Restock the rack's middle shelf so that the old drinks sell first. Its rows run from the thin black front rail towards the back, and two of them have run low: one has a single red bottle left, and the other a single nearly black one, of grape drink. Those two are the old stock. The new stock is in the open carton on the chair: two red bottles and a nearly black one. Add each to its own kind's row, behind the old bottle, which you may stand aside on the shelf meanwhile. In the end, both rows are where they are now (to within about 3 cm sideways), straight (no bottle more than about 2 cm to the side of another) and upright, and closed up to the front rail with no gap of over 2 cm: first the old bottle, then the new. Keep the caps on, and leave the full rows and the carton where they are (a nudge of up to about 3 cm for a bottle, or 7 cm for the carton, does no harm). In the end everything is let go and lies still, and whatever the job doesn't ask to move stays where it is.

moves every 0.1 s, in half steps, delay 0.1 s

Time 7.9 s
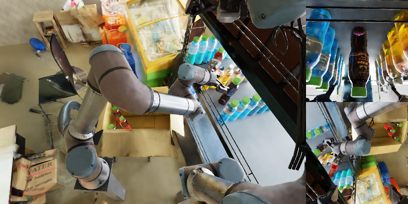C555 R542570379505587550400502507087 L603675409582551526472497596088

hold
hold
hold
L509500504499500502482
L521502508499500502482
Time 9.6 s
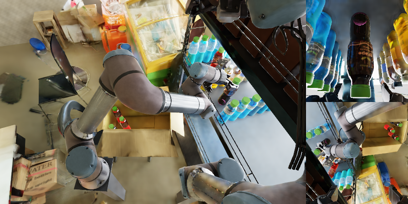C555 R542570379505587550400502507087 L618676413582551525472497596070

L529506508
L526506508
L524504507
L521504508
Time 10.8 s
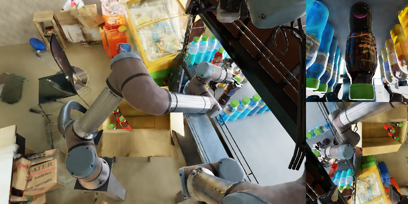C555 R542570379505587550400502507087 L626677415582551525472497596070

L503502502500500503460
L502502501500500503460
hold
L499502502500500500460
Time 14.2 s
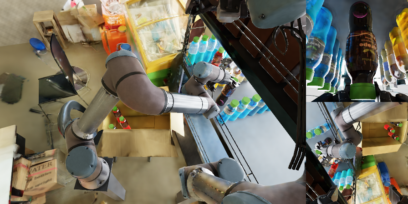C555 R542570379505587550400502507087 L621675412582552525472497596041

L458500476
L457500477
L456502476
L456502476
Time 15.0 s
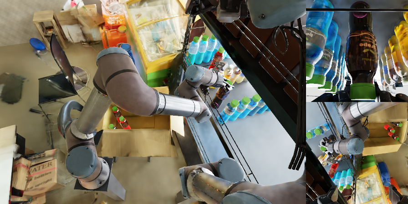C555 R542570379505587550400502507087 L611675406582552525472497596041

L487514494
L492516497
L496512499500500500520
L498510499500500500520
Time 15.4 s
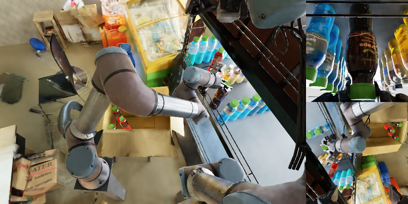C555 R542570379505587550400502507087 L609676405582552525472497596041

L498510499499500502520
L500510500499500502520
L500508500499500502519
L498510499
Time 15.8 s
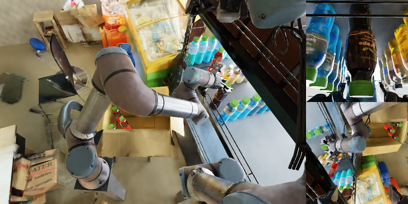C555 R542570379505587550400502507087 L609677405582551525472497596061

L498510499
L500508500
L500506500
hold
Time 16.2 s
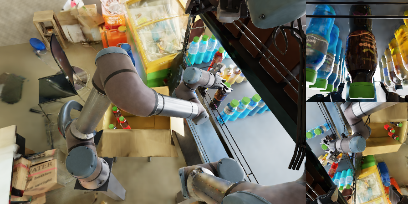C555 R542570379505587550400502507087 L609677405582552525472497596061

hold
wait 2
L471478492
L444458485
L408432484500500500509
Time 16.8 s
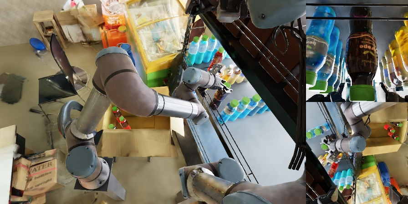C555 R542570379505587550400502507087 L607678404581553525472497596061

L381412485501500498509
L399428490501500498509
L427446493501500498509
L456468496
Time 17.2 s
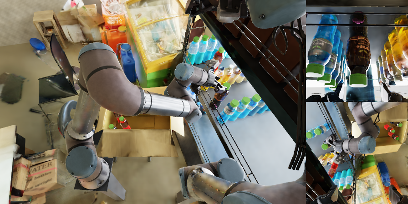C555 R542570379505587550400502507087 L597670403581552525472497596069

L477482498
L488488499
L494492501
L497494500
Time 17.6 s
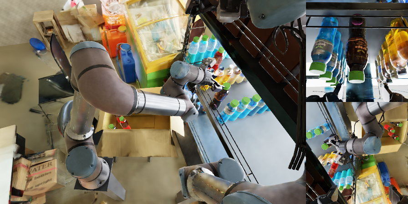C555 R542570379505587550400502507087 L593667403582552525472497596070

hold
hold
hold
hold
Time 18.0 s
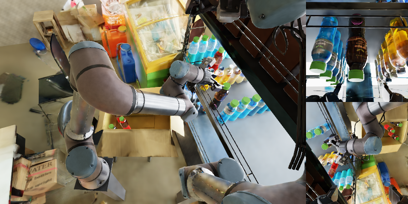C555 R542570379505587550400502507087 L592666403582552525472497596070

hold
L505502513
L512502552
L519506611
L520512680
L511518742498500499500
L505516704
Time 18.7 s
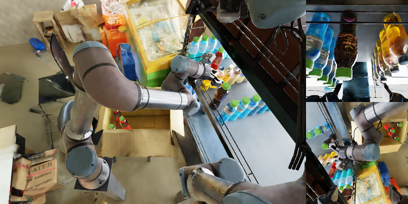C555 R542570379505587550400502507087 L594666414582552525472497596070

L485522734500500497500
L464528749501500496500
L466524698
L448526706
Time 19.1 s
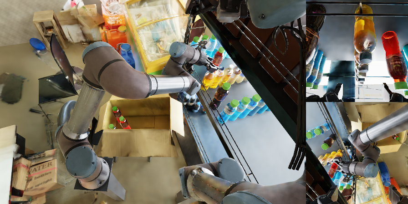C555 R542570379505587550400502507087 L593669446583550525472497596070

L441526688501500496500
L446524657
L458518612
L472514568
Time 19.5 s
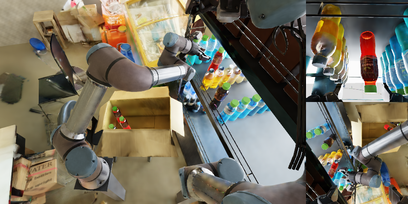C555 R542570379505587550400502507087 L588671465583549525472497596070

L485510536
L493508517
L496506509
L499506504
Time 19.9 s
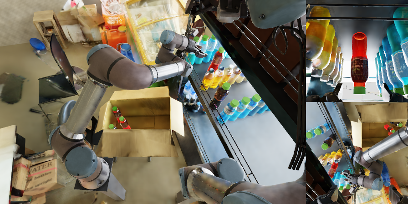C555 R542570379505587550400502507087 L585672471584549525472497596070

L499504502
hold
hold
hold
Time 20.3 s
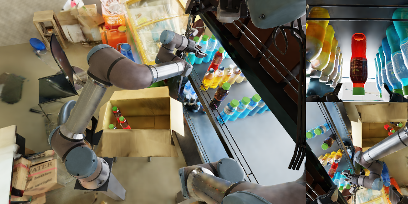C555 R542570379505587550400502507087 L585672471584549525472498596070

hold
L513502502
L524502504
L536504508
L544502511
L545502512
L548502512
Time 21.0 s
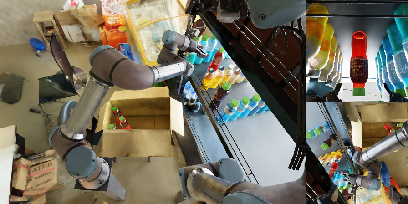C555 R542570379505587550400502507087 L589673472584549525472498596070

L548502512
L550502513
L537502509
L537502509
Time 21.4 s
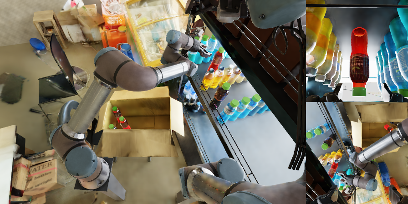C555 R542570379505587550400502507087 L595673474584549525472498596070

L539502510
L544502511
L545504512
L548504512
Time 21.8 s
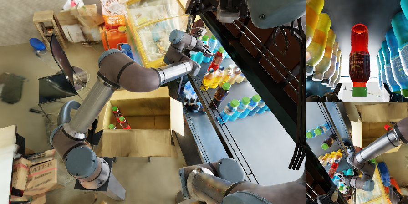C555 R542570379505587550400502507087 L599674475583549525472498596070

L548504512
L548502512
L550502513
L537502509
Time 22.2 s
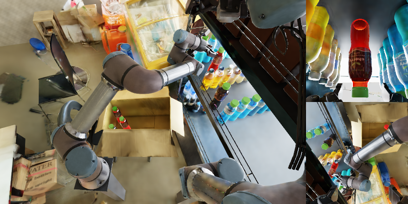C555 R542570379505587550400502507087 L605674477583549525472498596070

L537502509503500500500
L537502509
L537502509
L537502509
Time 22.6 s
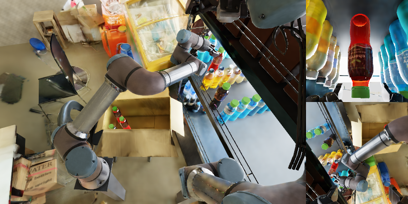C555 R542570379505587550400502507087 L609675478584549526472497596070

L536502508
L533502509
L531502507
L529502508
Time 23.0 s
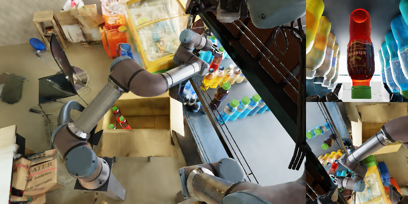C555 R542570379505587550400502507087 L613675479584548526472496596070

L527500507
L523500506
L521500505
L519500504
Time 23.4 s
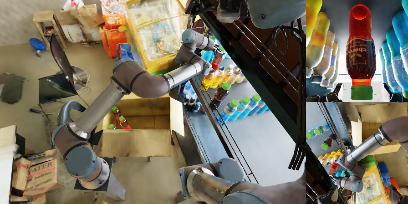C555 R542570379505587550400502507087 L616675480584548526472496596070

L517500504
L515500503
L515500503
L513500502
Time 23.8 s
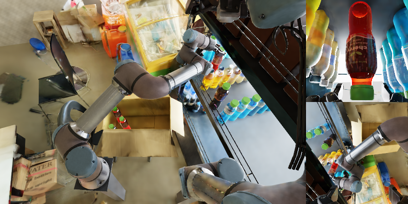C555 R542570379505587550400502507087 L618675480584548526472496596070

L512500504
L509500501500500500460
L506500502500500500460
L504500501500500500460
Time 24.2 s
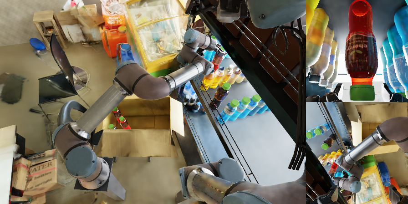C555 R542570379505587550400502507087 L619675481584548526472496596070

hold
L503500500500500500460
L501498498500500500460
L500500500500500500460
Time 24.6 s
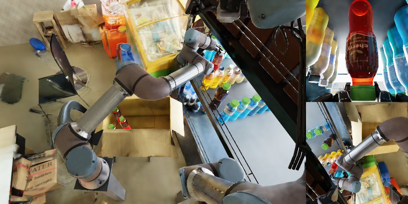C555 R542570379505587550400502507087 L620676481584549526473496596041

L500500500500500500460
L500500500500500500460
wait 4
L500490500
L500480500
L500480500
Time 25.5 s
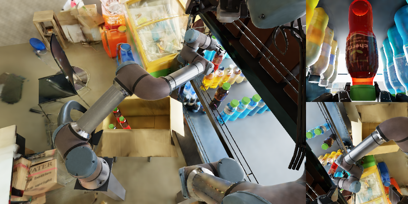C555 R542570379505587550400502507087 L620676481583549526473496596041

L500480500
L500480500
L500482500
L498484499
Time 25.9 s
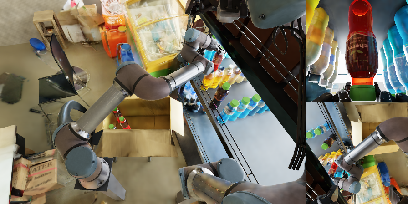C555 R542570379505587550400502507087 L620675481583549525473497596041

L498488499
L498494499
hold
hold
